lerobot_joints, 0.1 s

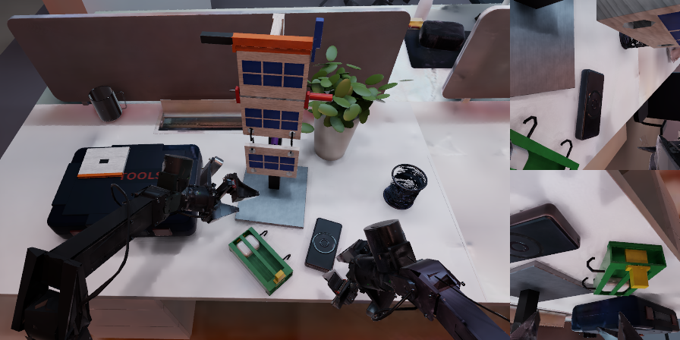R joints 21 71 52 -37 -16 154, 279 -137 119, 36 45 -82, -78 62 -1, 48. L joints -15 107 77 -16 46 -40, 426 65 144, 27 -83 -49, -3 -52 85, 87. Camera 4 -4 815, 61 6 -79, 5 -100 -3
{"right_j1.pos": 20.6, "right_j2.pos": 71.2, "right_j3.pos": 51.7, "right_j4.pos": -36.9, "right_j5.pos": -15.9, "right_j6.pos": 154.2, "right_grip.pos": 55, "left_j1.pos": -15.0, "left_j2.pos": 106.7, "left_j3.pos": 76.8, "left_j4.pos": -16.2, "left_j5.pos": 46.5, "left_j6.pos": -39.9, "left_grip.pos": 99}

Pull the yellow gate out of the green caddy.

{"right_j1.pos": 20.6, "right_j2.pos": 71.2, "right_j3.pos": 51.7, "right_j4.pos": -36.9, "right_j5.pos": -15.9, "right_j6.pos": 154.2, "right_grip.pos": 55, "left_j1.pos": -17.2, "left_j2.pos": 106.5, "left_j3.pos": 79.5, "left_j4.pos": -25.4, "left_j5.pos": 42.0, "left_j6.pos": -46.1, "left_grip.pos": 100}
